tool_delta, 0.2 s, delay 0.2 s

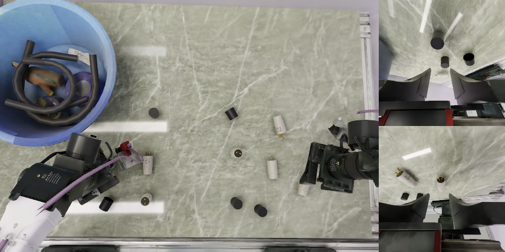R 352 635 -87, -4 99 -12, 97 1 -25, 56. L -254 639 -76, -7 100 1, 51 4 -86, 56. Camera 701, 3 99 10, 100 -3 0

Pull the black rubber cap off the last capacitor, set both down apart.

R491501461498500500501 L488506442496496500499
